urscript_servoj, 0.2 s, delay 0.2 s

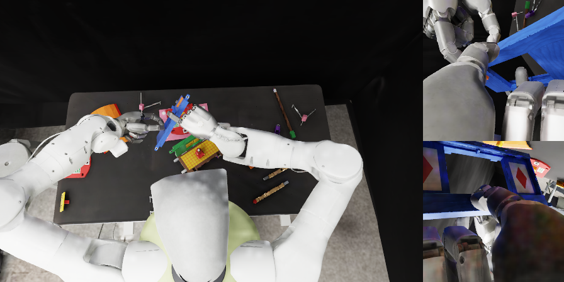R joints 101 -36 -23 108 -120 -23 -24, 462 74 306, 53 56 -63, -43 -46 -78, 10, tips -36 -86 193, -39 -110 199, -20 -74 103, 1 -77 96, 20 -84 87. L joints 139 -57 -61 106 9 13 -15, 439 127 297, -16 -93 -32, 61 16 -77, 33, tips -46 72 200, -44 113 200, -20 74 102, 0 76 96, 18 82 86. Camera 58 -20 1217, 33 -2 -94, -3 -100 1
servoj([1.7678, -0.6352, -0.4056, 1.8926, -2.0940, -0.3977, -0.4198]) # right
rq_move(228) # right
set_thumb([-0.036, -0.086, 0.193]) # right
set_index([-0.039, -0.110, 0.199]) # right
set_middle([-0.020, -0.074, 0.103]) # right
set_ring([0.001, -0.077, 0.096]) # right
set_little([0.020, -0.084, 0.087]) # right
servoj([2.4226, -0.9956, -1.0601, 1.8500, 0.1494, 0.2315, -0.2547]) # left
rq_move(165) # left
set_thumb([-0.046, 0.072, 0.200]) # left
set_index([-0.044, 0.113, 0.200]) # left
set_middle([-0.020, 0.074, 0.102]) # left
set_ring([0.000, 0.076, 0.096]) # left
set_little([0.018, 0.082, 0.086]) # left

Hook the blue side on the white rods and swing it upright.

rq_move(255) # right
set_index([-0.039, -0.110, 0.198]) # right
servoj([2.4120, -0.9829, -1.0535, 1.8674, 0.1582, 0.1966, -0.2466]) # left
rq_move(158) # left
